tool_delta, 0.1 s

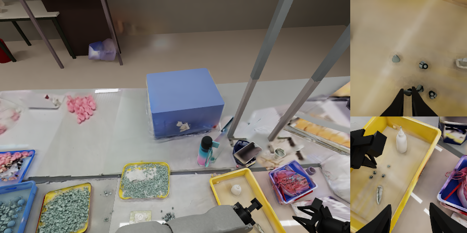R 485 794 149, -48 72 51, 73 0 68, 45. L 306 959 171, 31 93 20, 55 0 -84, 10. Base. Camera 995, -1 76 64, 100 2 0

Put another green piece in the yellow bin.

R500500500500500500501 L496502505499500500511 B500500500
